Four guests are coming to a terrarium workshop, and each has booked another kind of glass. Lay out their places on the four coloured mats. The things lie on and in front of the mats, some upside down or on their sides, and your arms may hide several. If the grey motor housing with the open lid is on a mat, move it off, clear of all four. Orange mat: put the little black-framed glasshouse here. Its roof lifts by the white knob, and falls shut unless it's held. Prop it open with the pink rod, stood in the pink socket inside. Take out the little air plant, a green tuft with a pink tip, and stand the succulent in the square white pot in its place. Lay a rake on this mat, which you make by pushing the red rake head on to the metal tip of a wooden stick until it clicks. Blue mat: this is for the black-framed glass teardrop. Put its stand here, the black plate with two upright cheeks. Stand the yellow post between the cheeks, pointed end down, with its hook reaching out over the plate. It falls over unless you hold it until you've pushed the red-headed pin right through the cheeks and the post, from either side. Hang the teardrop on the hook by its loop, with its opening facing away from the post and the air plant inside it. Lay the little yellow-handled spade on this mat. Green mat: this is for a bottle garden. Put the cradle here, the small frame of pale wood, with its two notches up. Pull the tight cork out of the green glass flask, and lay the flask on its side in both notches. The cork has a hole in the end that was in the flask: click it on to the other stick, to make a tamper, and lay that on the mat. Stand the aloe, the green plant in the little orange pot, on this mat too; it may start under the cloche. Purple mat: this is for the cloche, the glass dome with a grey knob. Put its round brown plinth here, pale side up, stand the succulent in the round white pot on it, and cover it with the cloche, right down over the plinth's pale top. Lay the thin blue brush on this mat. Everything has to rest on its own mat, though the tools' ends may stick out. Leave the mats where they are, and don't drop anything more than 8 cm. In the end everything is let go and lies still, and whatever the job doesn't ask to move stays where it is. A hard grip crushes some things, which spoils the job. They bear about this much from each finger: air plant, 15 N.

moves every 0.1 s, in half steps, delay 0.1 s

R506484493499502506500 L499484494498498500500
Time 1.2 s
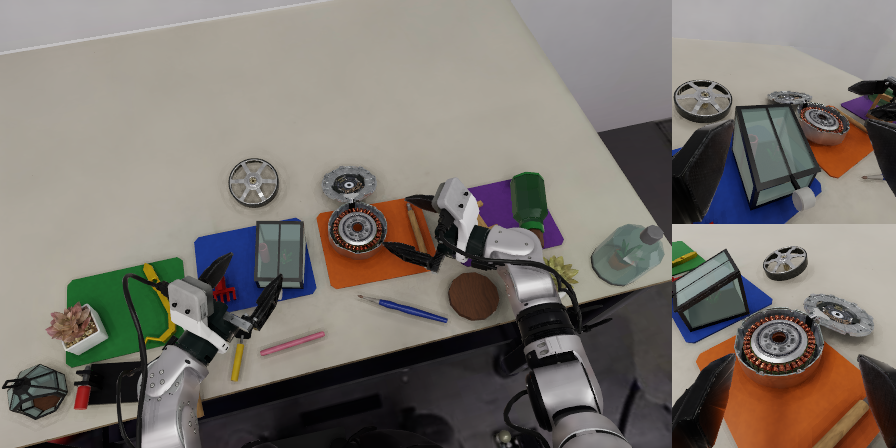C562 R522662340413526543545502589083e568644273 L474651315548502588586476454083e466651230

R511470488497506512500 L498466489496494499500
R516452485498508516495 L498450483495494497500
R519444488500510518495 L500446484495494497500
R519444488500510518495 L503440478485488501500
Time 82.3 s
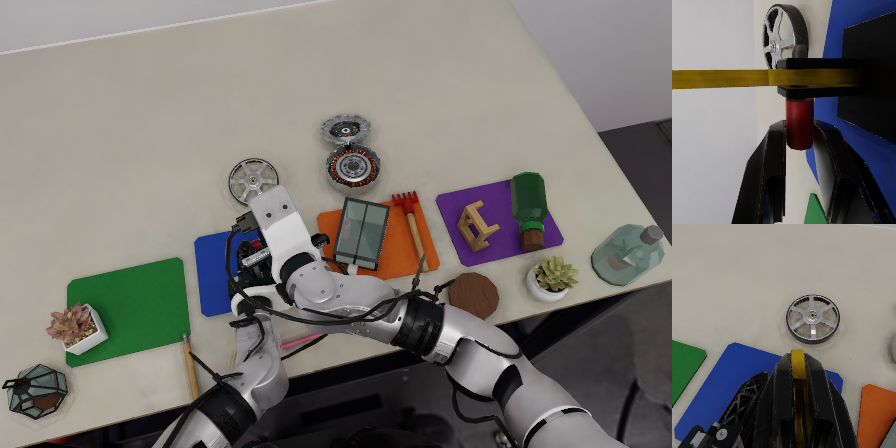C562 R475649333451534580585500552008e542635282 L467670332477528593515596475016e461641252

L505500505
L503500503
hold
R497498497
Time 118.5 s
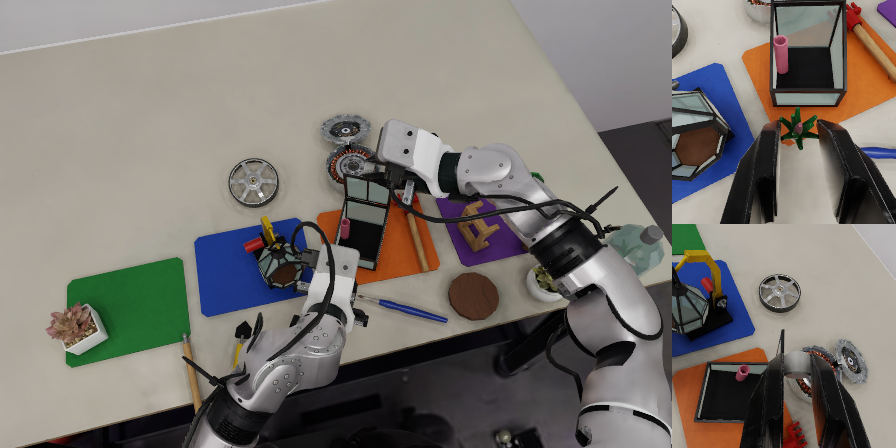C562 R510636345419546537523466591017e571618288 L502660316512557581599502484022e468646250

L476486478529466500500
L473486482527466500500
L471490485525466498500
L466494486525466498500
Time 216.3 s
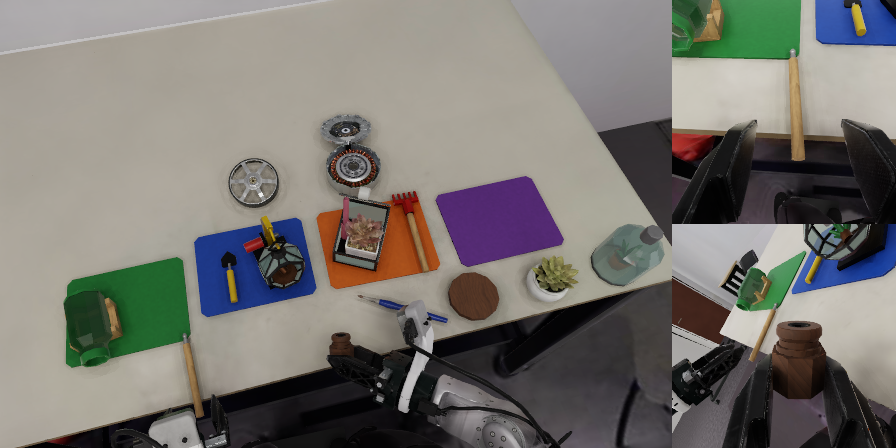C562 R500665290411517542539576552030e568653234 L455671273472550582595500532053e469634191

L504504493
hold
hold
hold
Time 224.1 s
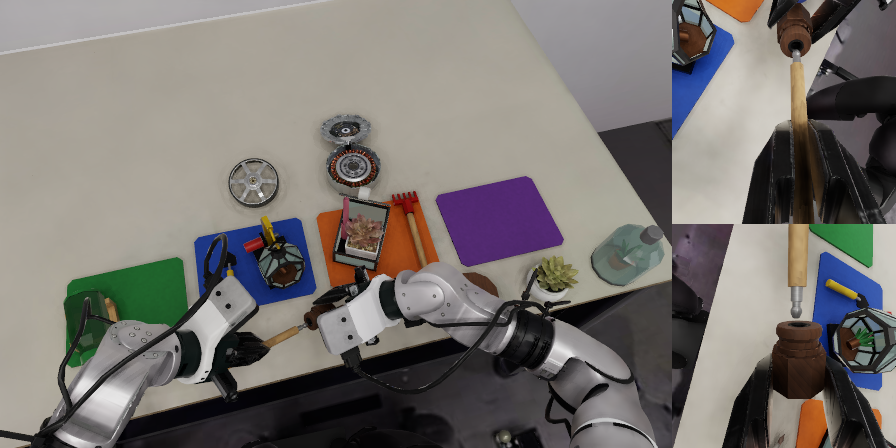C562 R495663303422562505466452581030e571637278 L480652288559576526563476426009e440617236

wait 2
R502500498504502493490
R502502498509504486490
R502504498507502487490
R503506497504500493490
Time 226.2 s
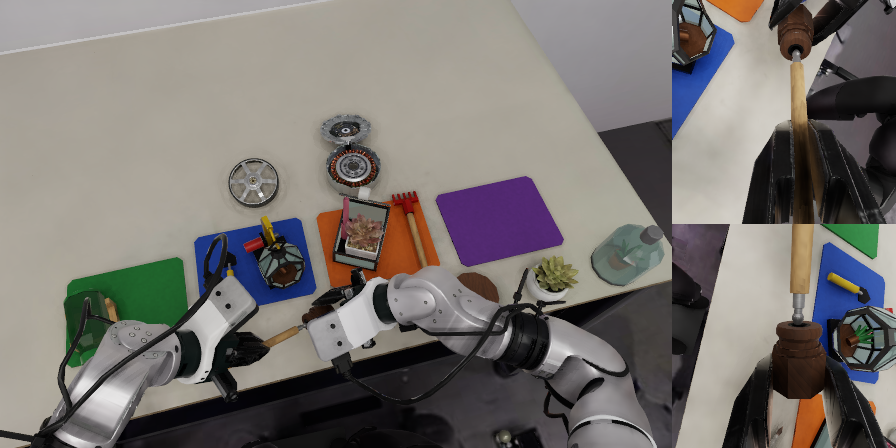C562 R494663302427568509465451580030e570636280 L480652288559576526563476426009e440617236

R493496494
R490494491
R488494491
R486494491
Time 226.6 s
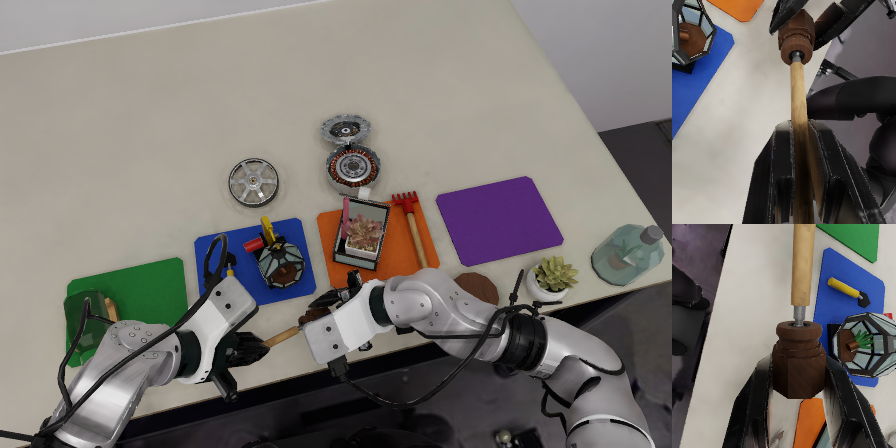C562 R493662301427568509465451580030e569636280 L480652288559576526563476426009e440617236

R488494491
R488494491
R486492489
R488494491
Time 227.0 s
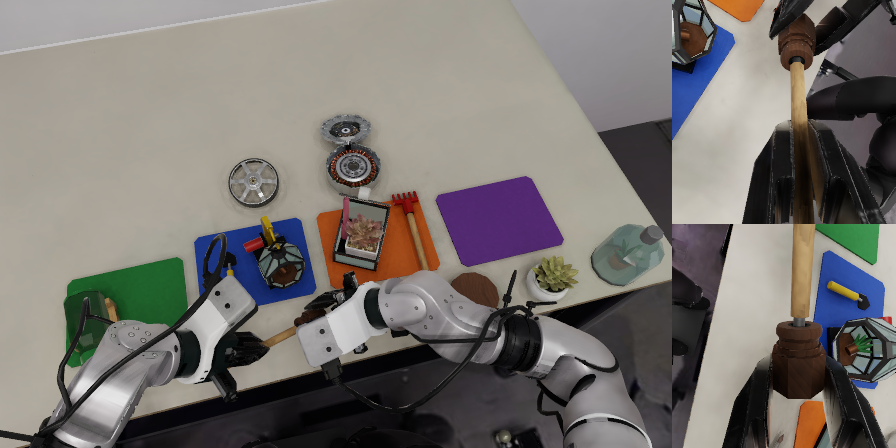C562 R492662300428569510465452580030e568636281 L479652288559576527563476426009e440617236

R491496494
R495496497
R495496497
R495496497
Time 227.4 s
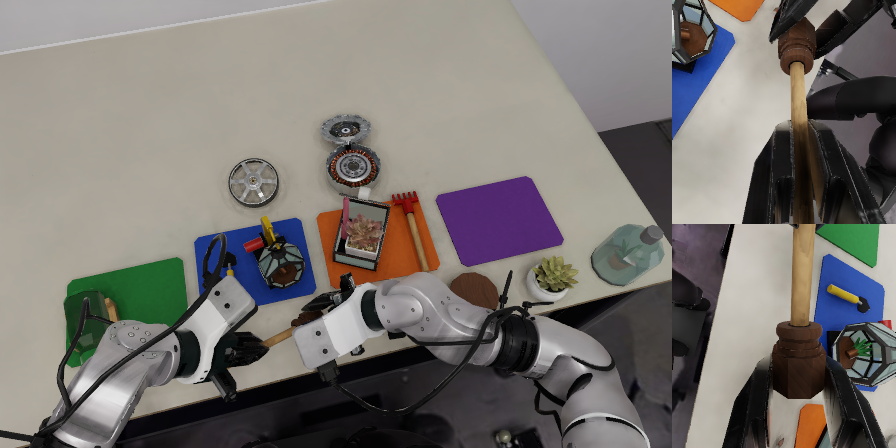C562 R491662300428568510465451580030e567636281 L479652288559576527563476426009e440617236

R495496497
R497498497
R497498497
R497498497
R497498497
R497498497
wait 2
R498498498500498502516
R498498498500498502516
R498498500500498502514
R508506508498506498500
R510506510499506496500
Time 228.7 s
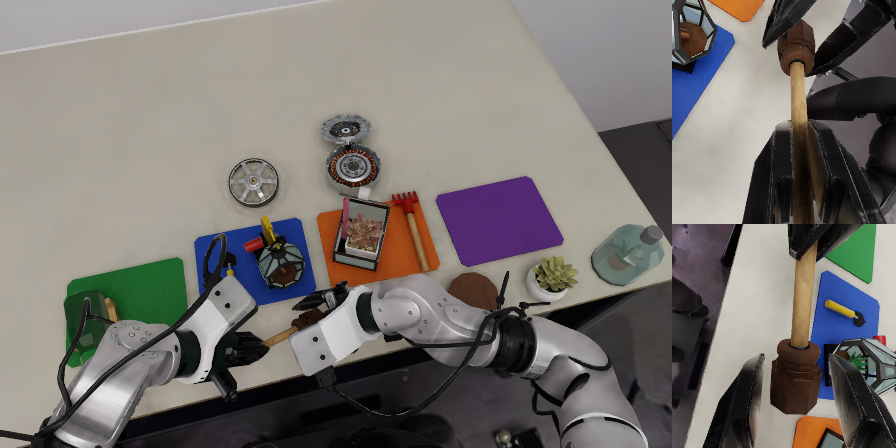C562 R489661298426566508464450578044e566636281 L479652288559576527563476426009e440617236

R508506508
R505504503
hold
hold
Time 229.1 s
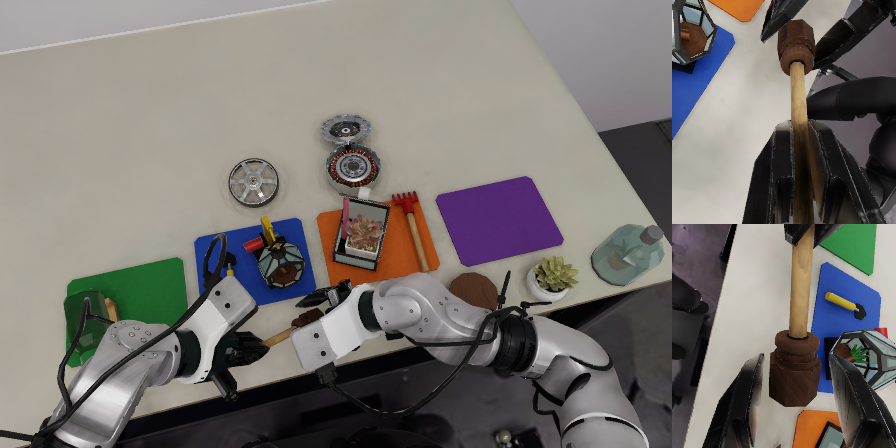C562 R490661299427568509464451579044e568636281 L479652288559576527563476426009e440617236

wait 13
R511488498
R523478497
R532468493
R531466491
R536474494495504503500
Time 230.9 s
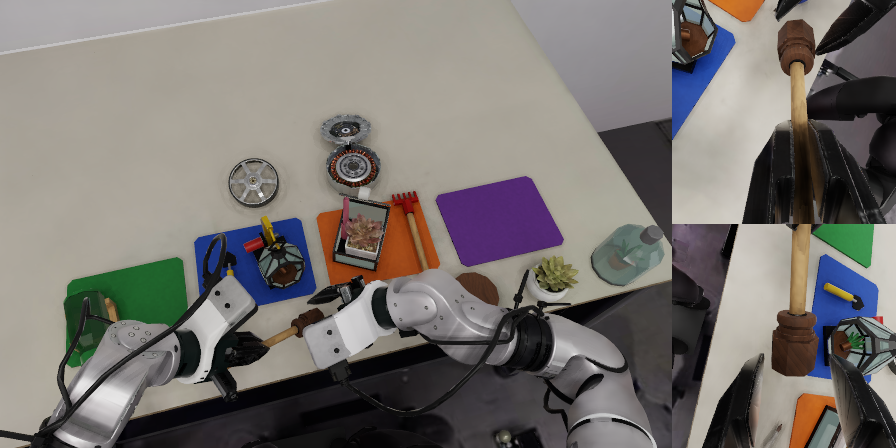C562 R495657299427568510464451579044e571635280 L479652288559576527563476426009e440617236

R541484499491510504500
R544498504487516505492 L489496502506484501492
R541506507484518507492 L476492505514470503492
R541514509484520507495 L470486505518460502492
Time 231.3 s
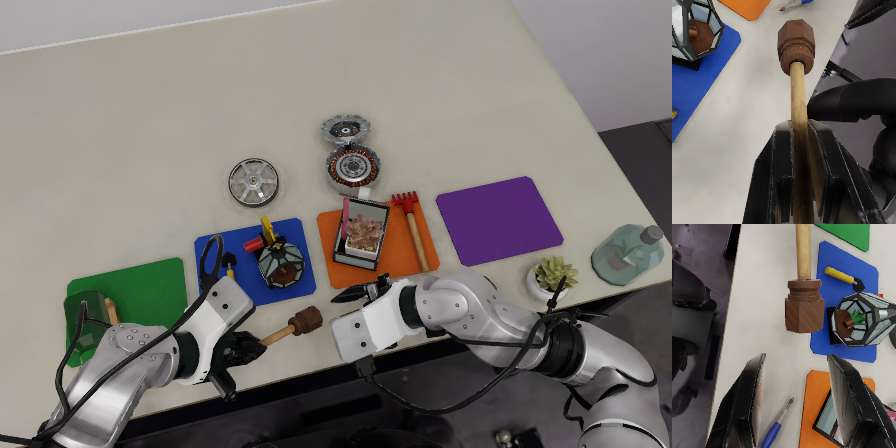C562 R504658300427567511474458587038e578635276 L476653288554576536572480434009e440618232

R540514513484520509500 L468478513522460503492
R540514513484520507500 L466476515522460501492
R542514514484520507500 L465478517522458501492
R542514514484520507495 L463482516520458503492
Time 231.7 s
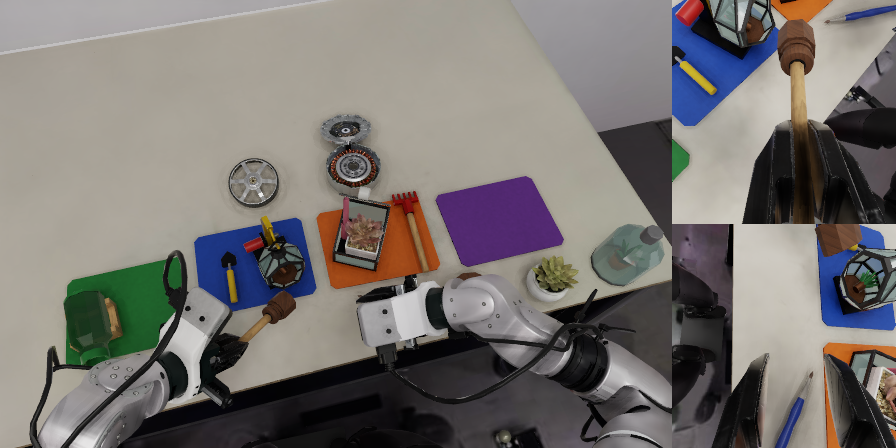C562 R511661301426566513485465593037e583636271 L471651290543572554585487450009e441621226

R544514514484522507495 L461484518520458503492
R542514514484522507493 L460490515516458504492
R544516514482522506500 L458494515516456504492
R544516514482522506500 L460498515514456503492
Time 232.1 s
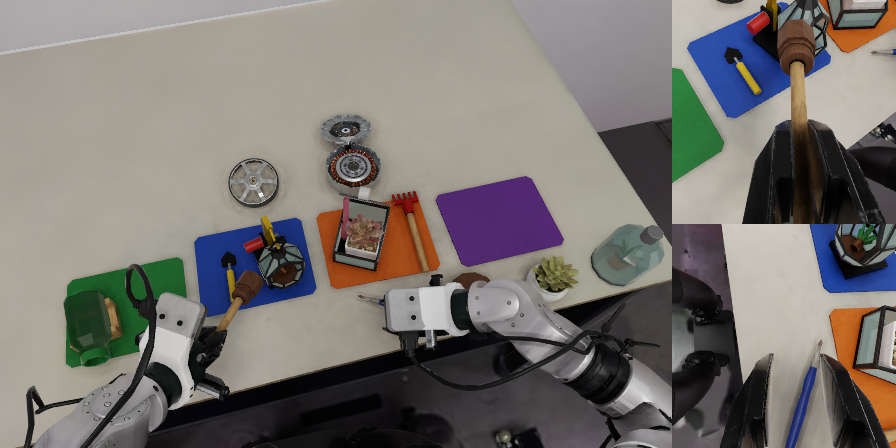C562 R519664303426565515498475597030e586636265 L464649293525566571596493472009e443626222

R546516515482522506500 L458504515512456503492
R546516513482522506500 L459506519512456503492
R544518514482522506500e508508475 L457510517512456503492
R544518512482520506500e505508477 L459514517510456502492
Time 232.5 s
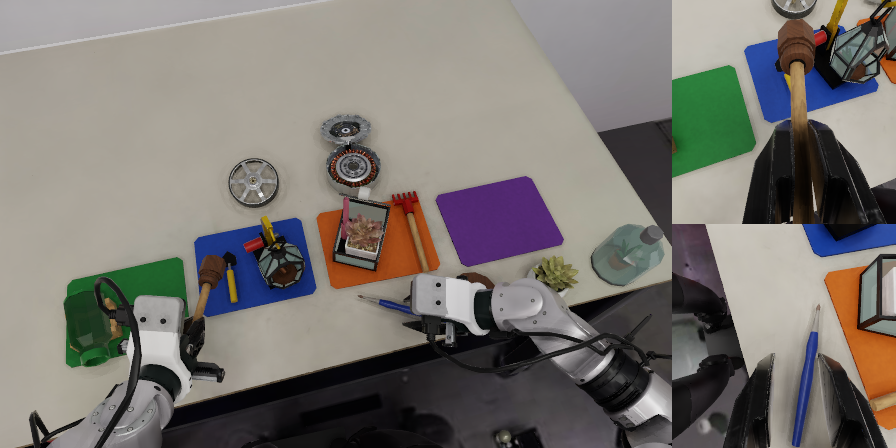C562 R528668306426565519514488598029e589637260 L455650297501560580600496502009e446632221

R546518515482522506500 L457516517509456504492
R548518513483522504500 L453522518507456506492
R546518513482522506500 L448526519507454506492
R529512507489514504500 L448528519508454508492
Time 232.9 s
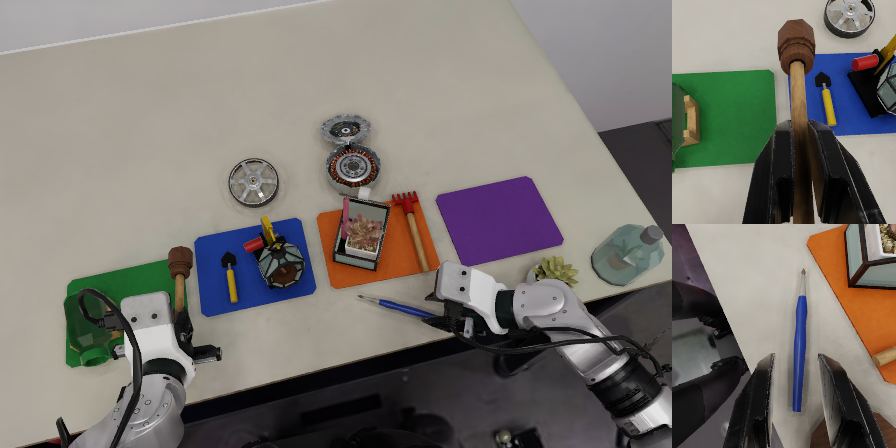C562 R535671308427565521525497597029e590637258 L449653301481555581597497525009e450638223

R516506504495506503500 L448530519508454508492
L448534519508454508492
L448538519508454508492
L453542516508456510492
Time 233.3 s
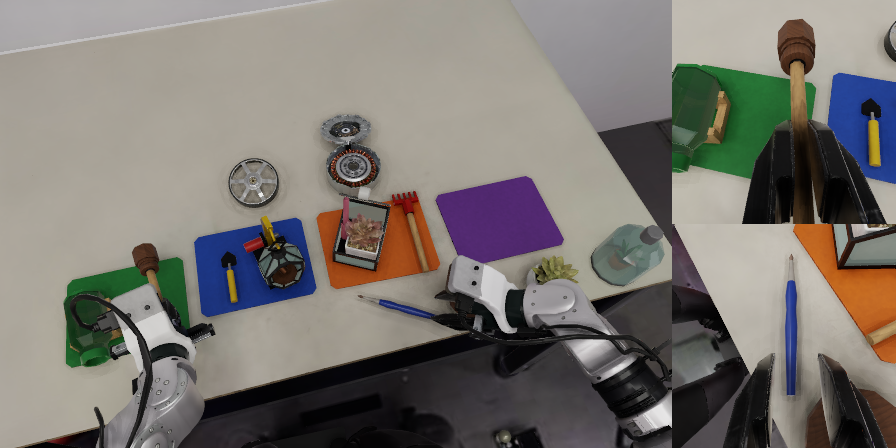C562 R536671309427564522528499596029e590637257 L439659305455549574584497554009e457645228

R501500496 L458544513508458510492
L467540511506464510492
L473536508506470508492
L482536508505474507492
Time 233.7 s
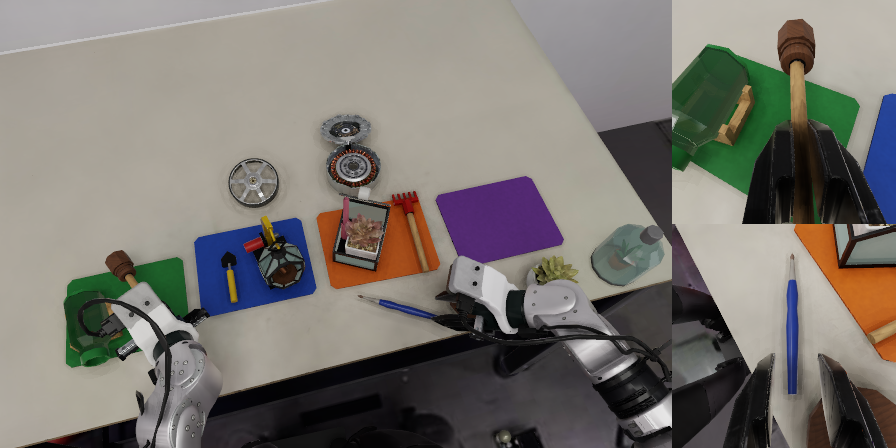C562 R536672308426564522528499596029e590637257 L433665307439545565572497569009e462649231

L486536507505478507492
L494526507503486507492
L499520504501494506492
L505518505
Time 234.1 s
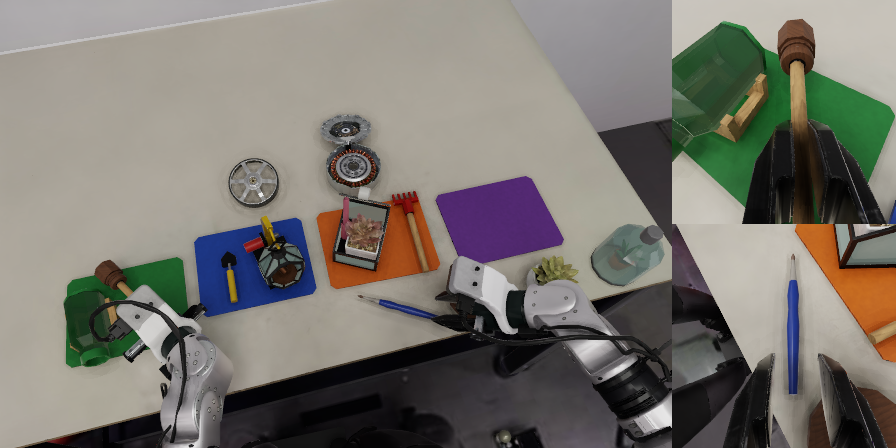C562 R536671308426564522528499596029e590637257 L430672307430543558563498578009e466651234

L509518506
L510516509
L512510509
L513510507
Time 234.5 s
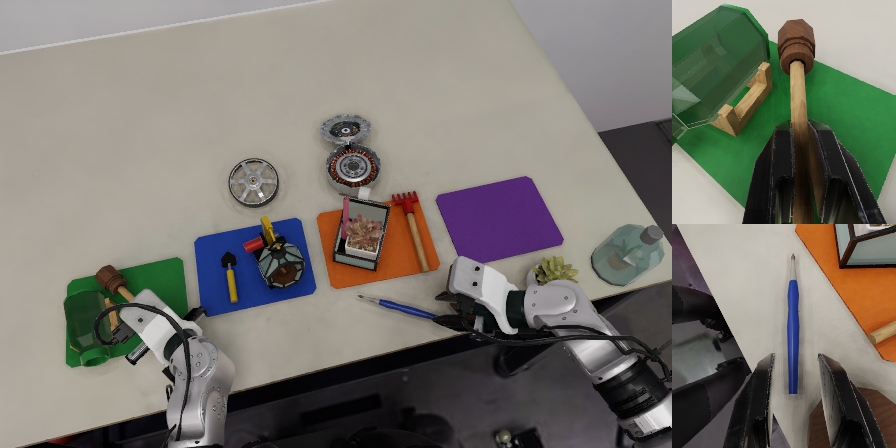C562 R536671308426564522528499596029e590637257 L430675307430543557563499578009e467651235

L513510507
L512512509
L513508507
L513502507
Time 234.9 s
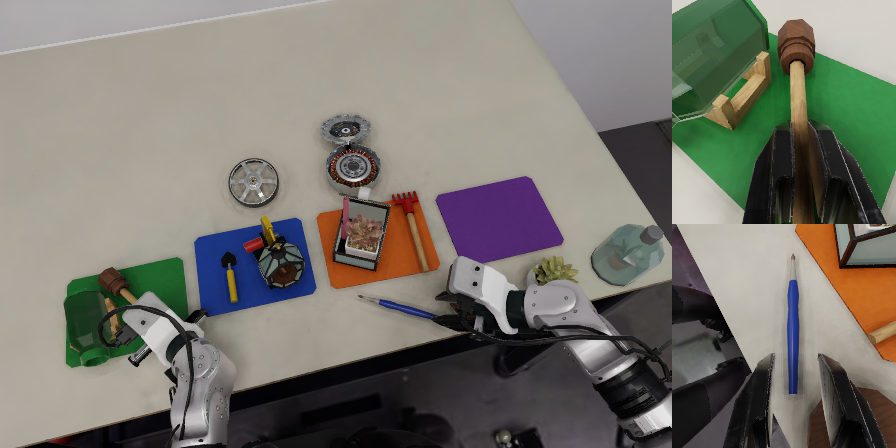C562 R536671308426564522528500596029e590637257 L429677307430542557563499578009e467651235

L513496507
L513498507
L513498507502504500522
L511498507502502500522
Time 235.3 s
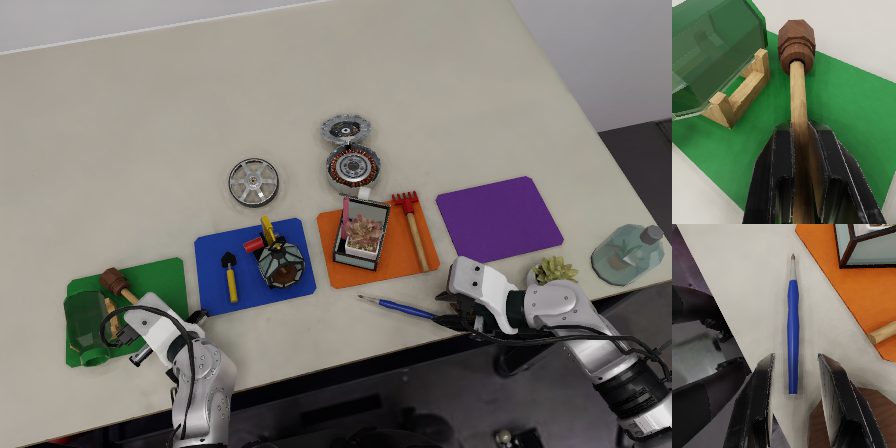C562 R536671308426564522528499596029e590637257 L430677307430542558563499577013e467651235

L507496504502502500517
L503496503
L502496502
hold
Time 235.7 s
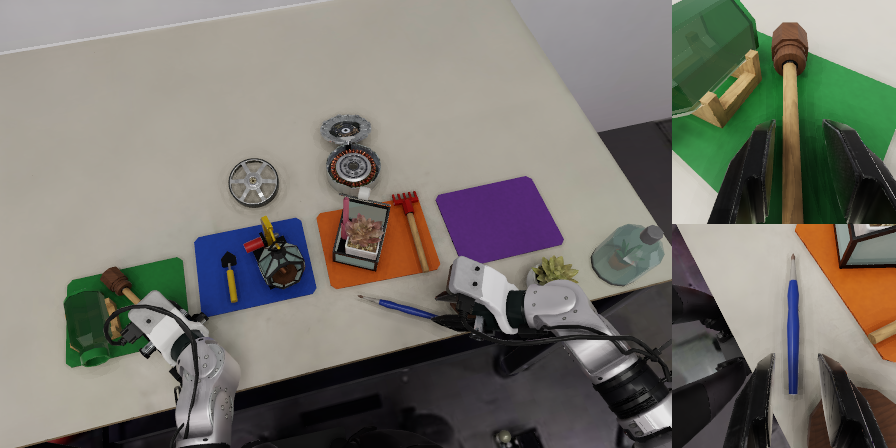C562 R536671308426564522528500596029e590638257 L431676308431541559564498577030e468651234

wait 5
R485518503 L508490492
R472534508498502500500 L518478484
R465542508 L526468477
R470540507 L530466478
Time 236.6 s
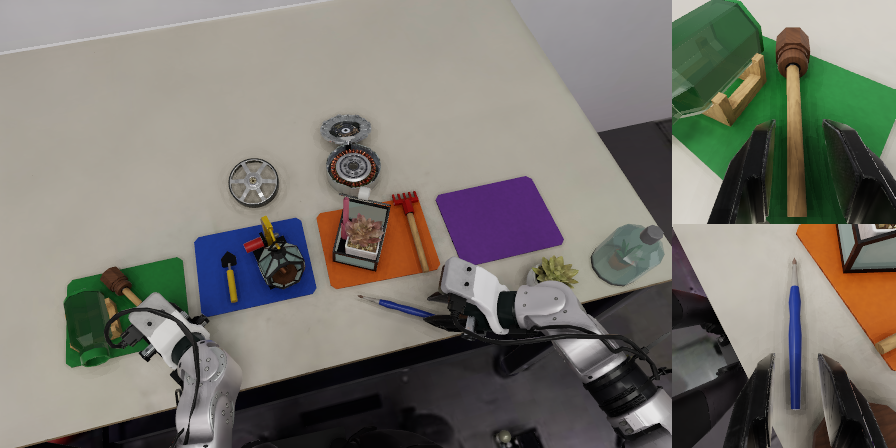C562 R532675309426563522529501596029e587639258 L433673306430540559564499577030e468652233

R472534506 L520478486
R473530508 L512492494
R483520504 L504502499
R491510502 L502504498
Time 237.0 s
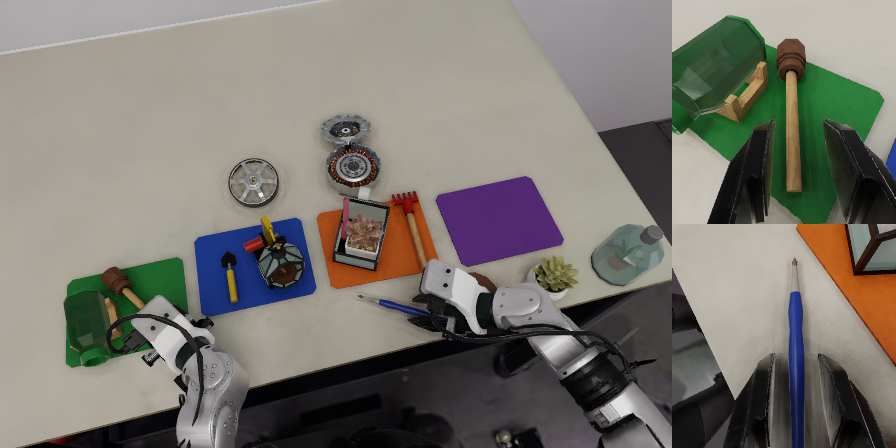C562 R528679310426564522529501596029e584642260 L435670304430540559564499577030e468652231

R496504499500498498471 L503504497
R496504499500498498471 L502504498
R496504499500498498485 L502504498
R496504499500498498493
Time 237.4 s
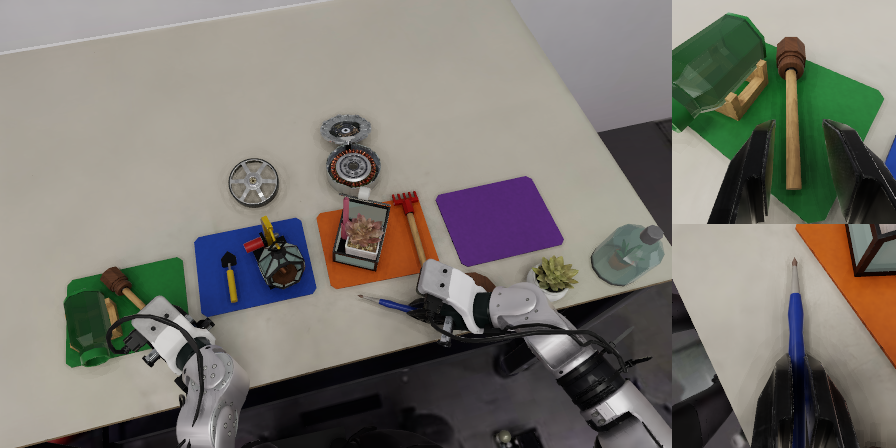C562 R528679311426564522529500596009e584642260 L435670304430541559564498577030e468652230

R498504498500500498493
R500504498500500500493
R500496498
R500490498
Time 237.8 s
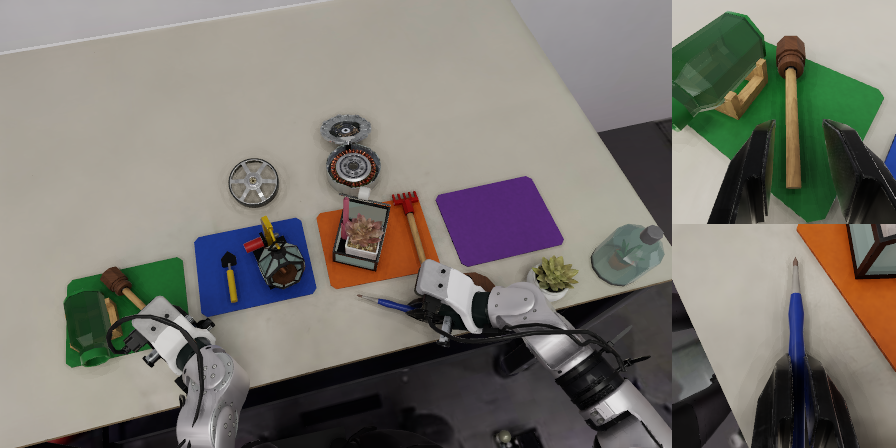C562 R528679311426564522528500596009e584642260 L435670304430541559564498577030e468652230

R500482498
R500478500
R500474502
R497474503
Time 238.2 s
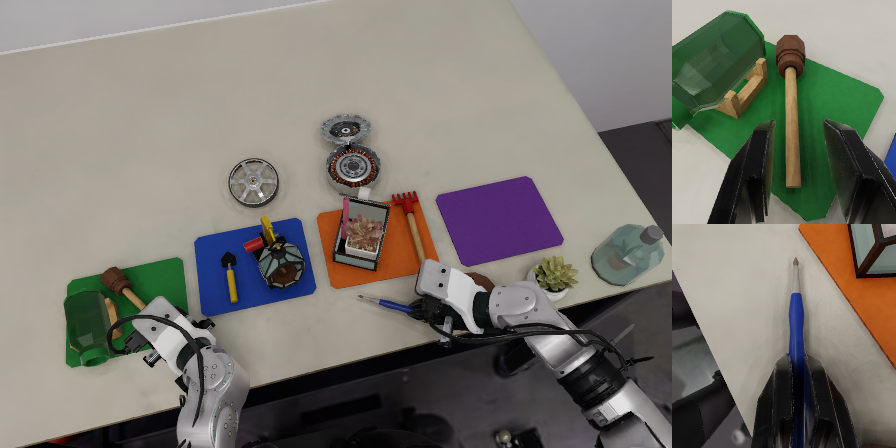C562 R528678310427565521529501596009e584641261 L435670304430541559564498577030e468652230

R499472504
R499472504
R499476504
R497482505
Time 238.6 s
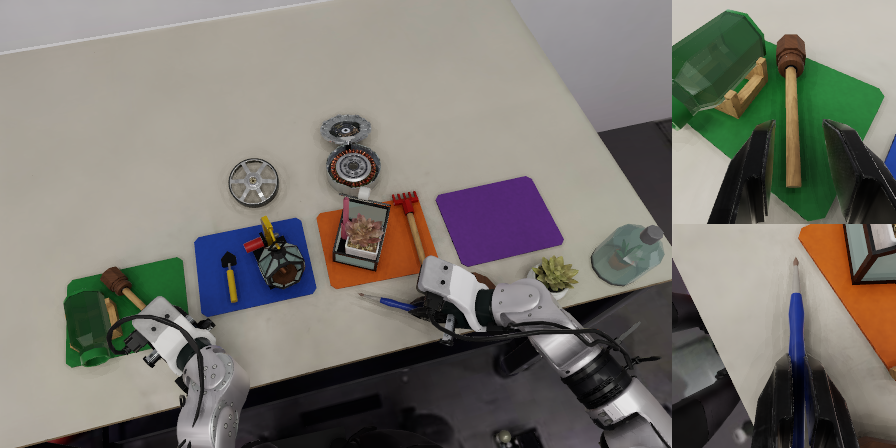C562 R528675310427565521529501596009e585641261 L435670304430541559564498577030e468652230

R497486505
R499488506
R499490504
R499490506
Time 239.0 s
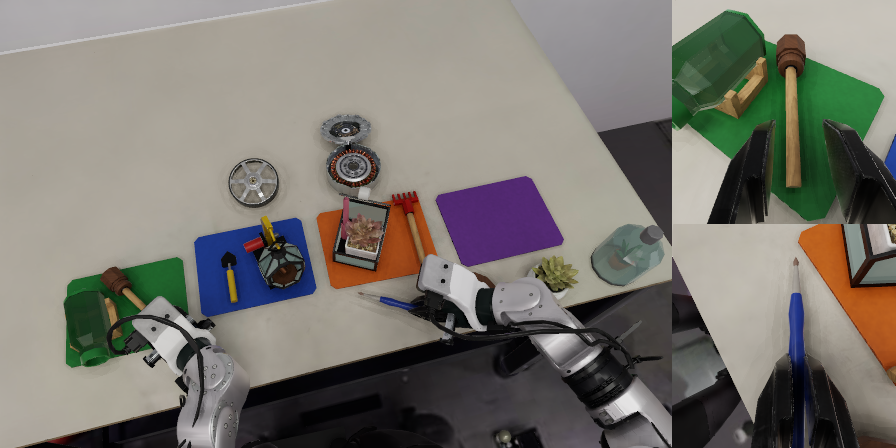C562 R528675310427565521529501596009e585641261 L435670304430541559564498577030e468652230

R497490503
R498494502
hold
hold
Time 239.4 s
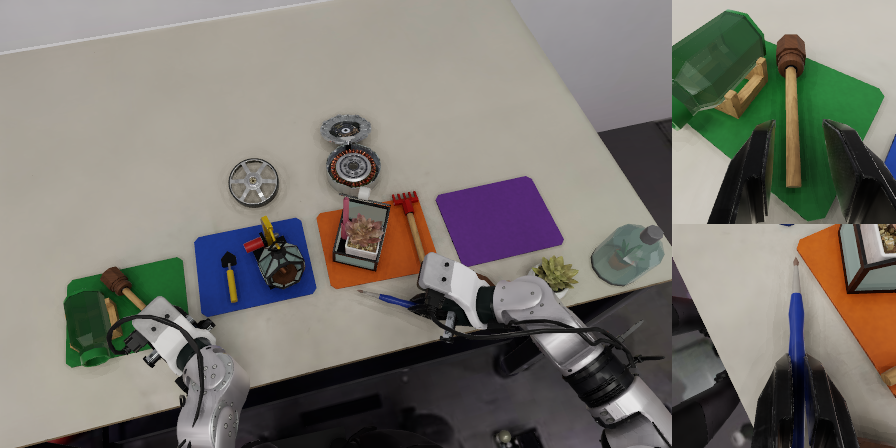C562 R528674310427564522528500596009e586640261 L435670304430541559564498577030e468652230

hold
R527468514500516500493
R553434529502534502493
R570420545502546502493
R568426553502548502493
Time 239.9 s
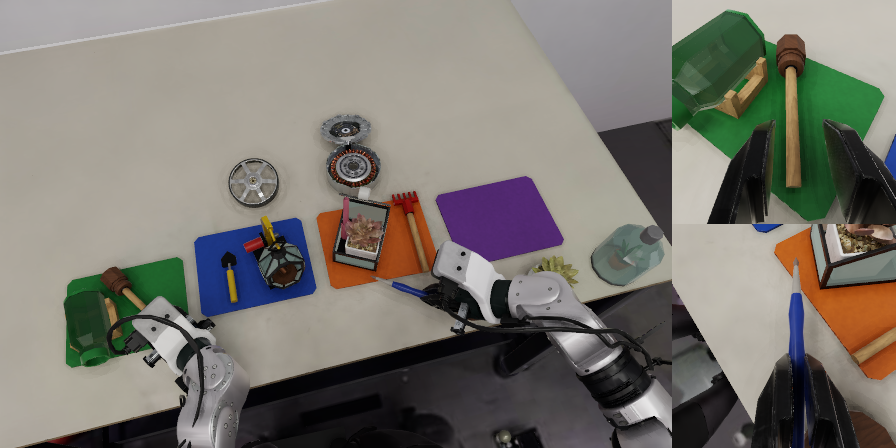C562 R535665315430563533542499591009e587638261 L435670304430541559564498577030e468652230

R566452560500546502493
R563470564498544500493
R548486550498534500493
R543504553496534499493
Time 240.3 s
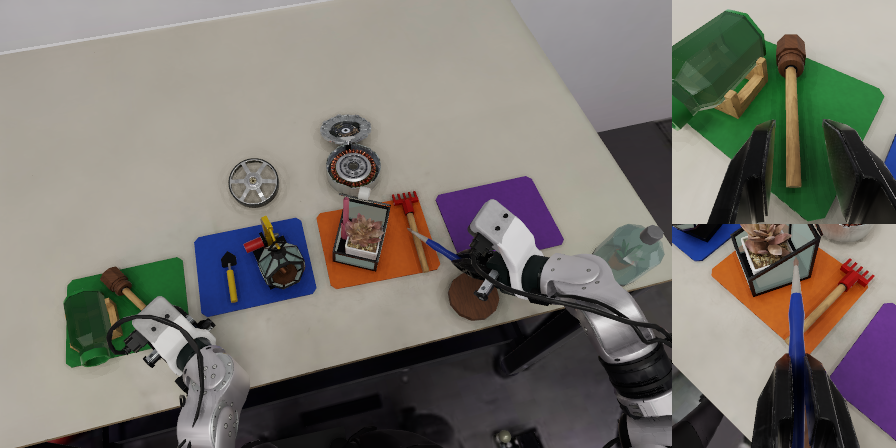C562 R546658326441563551565499576009e587637264 L435670304430541559564498577030e468652230

R541514561496536499493
R538518558496532499493
R538534556497532497493
R534548557497534497493
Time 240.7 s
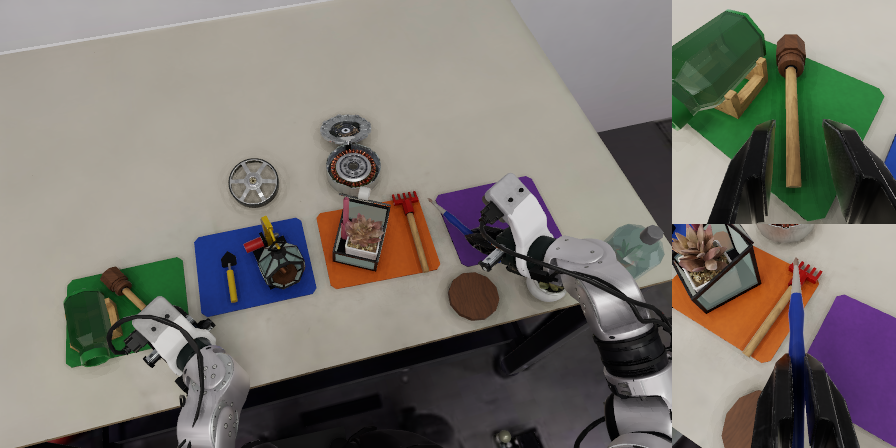C562 R551660335450563559577501564009e584637267 L435670304430541559564498577030e468652230

R526548555497532497493
R523550544497528495493
R520552531499522496493
R515550524501518496493
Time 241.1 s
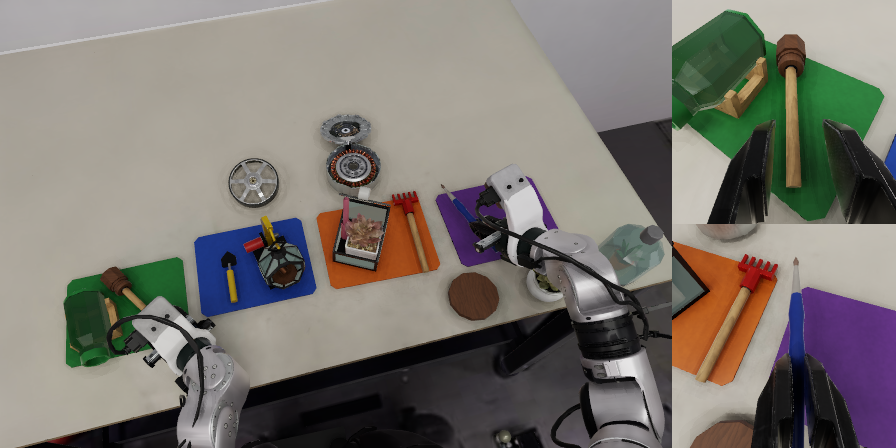C562 R554668343461564566587502550009e579640270 L435670304430541559564498577030e468652230

R510534519501514496493
R506530512501508496493
R501526506
R499524504
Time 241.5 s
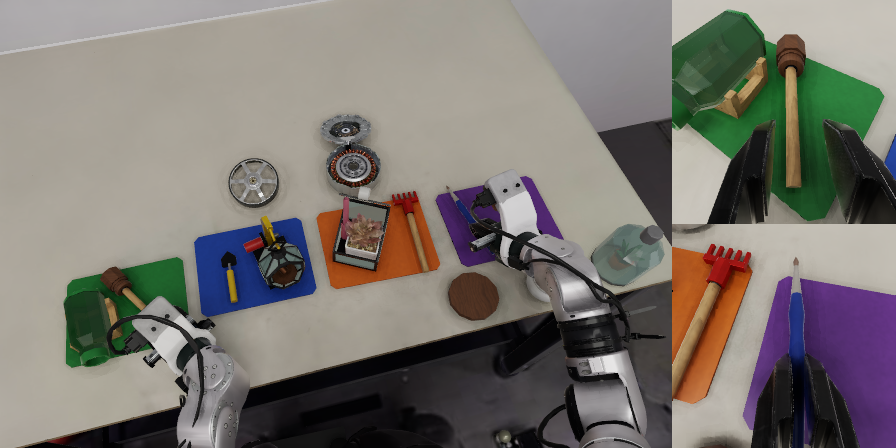C562 R556673345466564569590501544009e577642270 L435670304430541559564498577030e468652230

R498524500
R498518500
R496518499
R496520499
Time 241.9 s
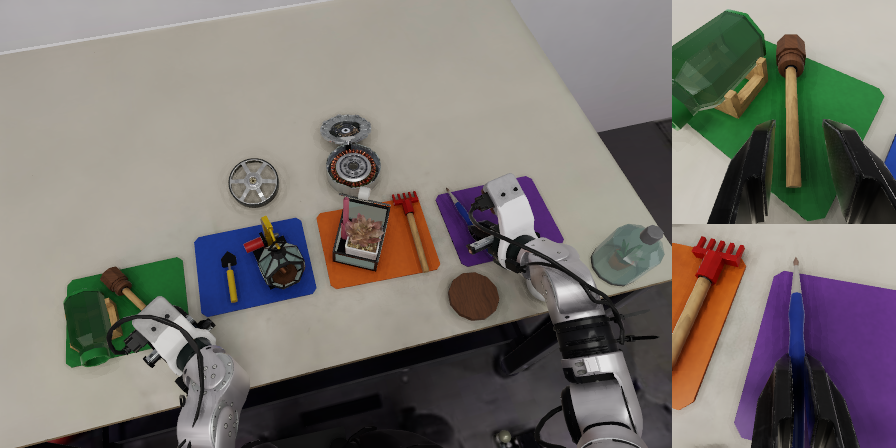C562 R557676346466564569590501543009e576642269 L435670304430541559564498577030e468652230

R494522499
R497516497
R497510497
R497506497
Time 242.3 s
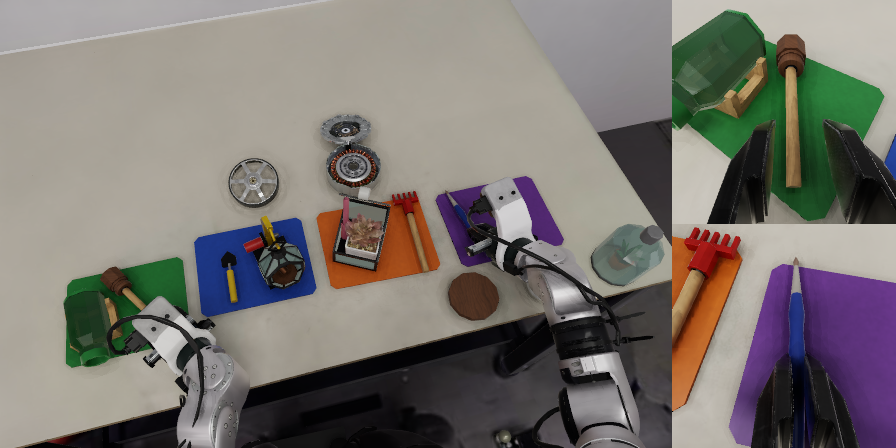C562 R556678346466563570590501543009e576643269 L435670304430541559564498577030e468652230

R497506497
R495506497
R497506497498498498522
R497504497498498498522
R498502500498500500516
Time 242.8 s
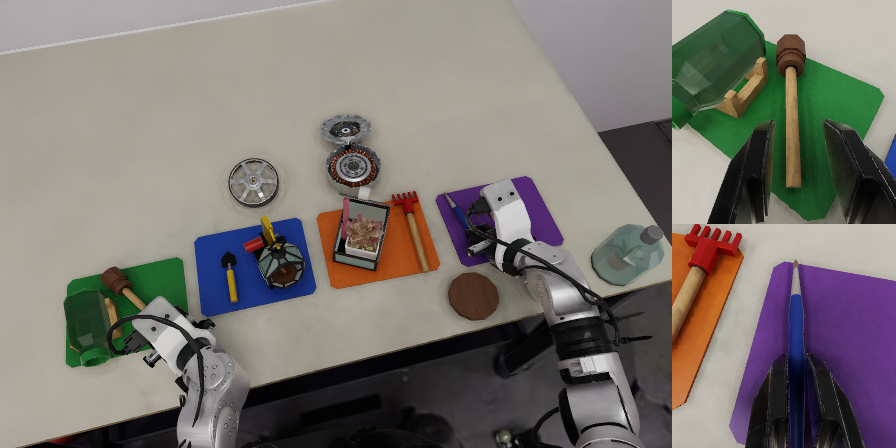C562 R556678346466564569590500544027e576643269 L435670304430541559564498577030e468652230

hold
hold
hold
hold
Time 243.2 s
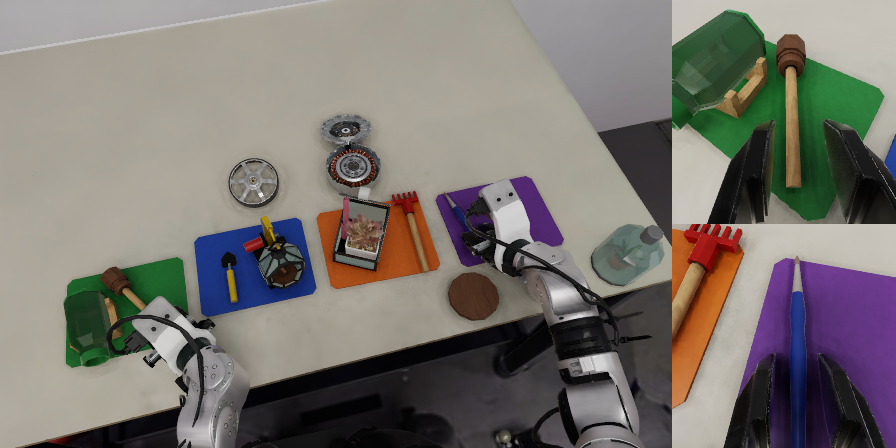C562 R556678345467565568590500544029e576642270 L435670304430541559564498577030e468652230

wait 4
R500476500
R500450500
R501440494494490492514
R501448488487482487514
R503470480476476480508
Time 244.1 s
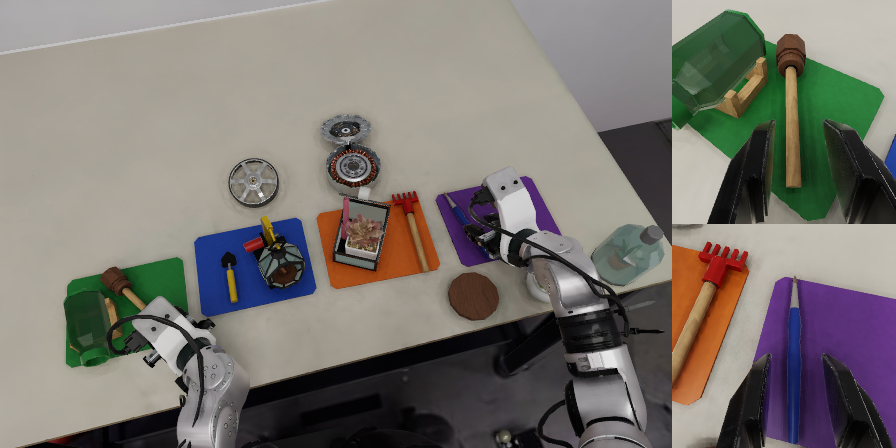C562 R557669346467568566588497548041e578638272 L435670304430541559564498577030e468652230

R498488475470474477500
R504498474467476474513
R509506471465478472513
R511510472465478472520
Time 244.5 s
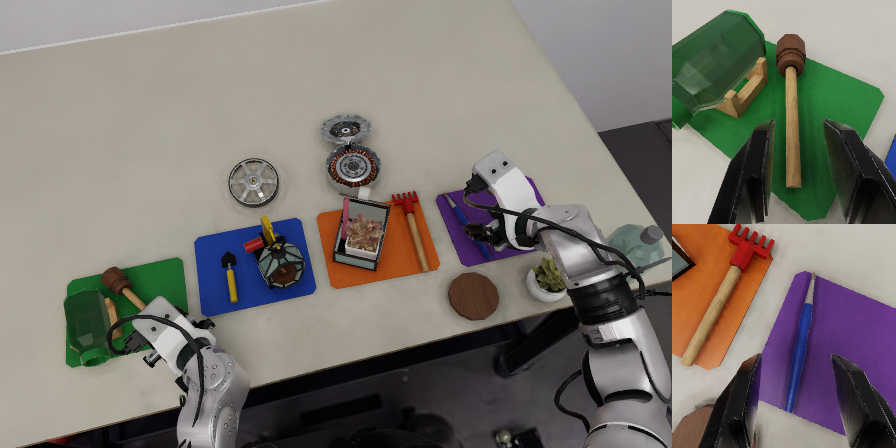C562 R555666342467581548578495562053e579629279 L435670304430541559564498577030e468652230

R513512472466478470514
R513512472468478470509
R515512471468480468500
R514512466470480469514
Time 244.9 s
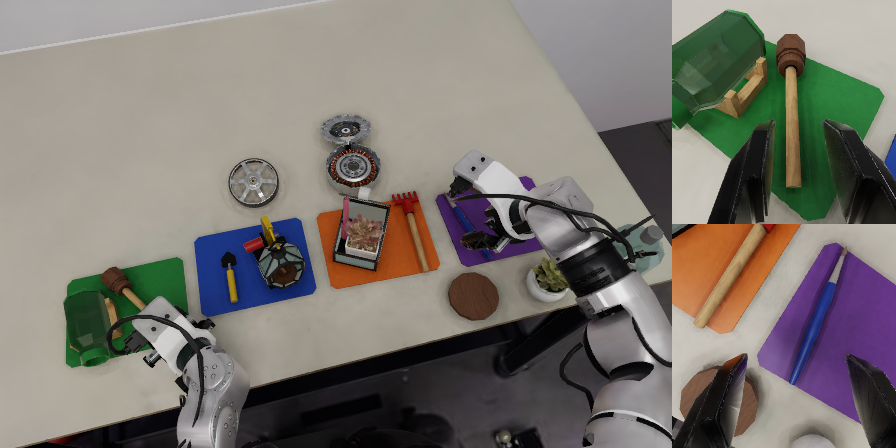C562 R555666338476593528567495574068e576621285 L435670304430541559564498577030e468652230

R512510466471478467513
R507510459471478467510
R504510456473478465500
R502508447477480466500
